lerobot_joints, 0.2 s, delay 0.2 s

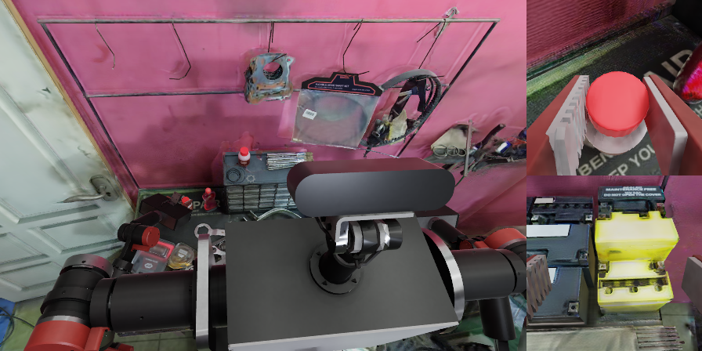R joints 67 -69 -69 -136 27 63 2, 368 -417 219, 80 -2 -60, -1 -100 3, 70. L joints -73 -78 105 -114 -22 44 20, 492 302 65, 66 -42 -62, -54 -84 -1, 26. Torso joints 648. Base. Camera -68 134 1045, 55 -11 -83, -9 -99 6
{"right_j1.pos": 66.8, "right_j2.pos": -68.5, "right_j3.pos": -69.1, "right_j4.pos": -135.6, "right_j5.pos": 27.1, "right_j6.pos": 63.0, "right_j7.pos": 1.8, "right_grip.pos": 100, "left_j1.pos": -72.8, "left_j2.pos": -78.1, "left_j3.pos": 105.2, "left_j4.pos": -114.2, "left_j5.pos": -21.6, "left_j6.pos": 44.5, "left_j7.pos": 19.7, "left_grip.pos": 38, "t1.pos": 648.4, "forward.pos": 0.0, "left.pos": 0.0, "turn_left.pos": 0.0}

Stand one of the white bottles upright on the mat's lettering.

{"right_j1.pos": 72.3, "right_j2.pos": -67.7, "right_j3.pos": -70.8, "right_j4.pos": -136.2, "right_j5.pos": 27.0, "right_j6.pos": 71.0, "right_j7.pos": 0.4, "right_grip.pos": 100, "left_j1.pos": -72.8, "left_j2.pos": -78.1, "left_j3.pos": 105.2, "left_j4.pos": -114.2, "left_j5.pos": -21.6, "left_j6.pos": 44.4, "left_j7.pos": 19.8, "left_grip.pos": 66, "t1.pos": 648.4, "forward.pos": 0.0, "left.pos": 0.0, "turn_left.pos": -0.1}
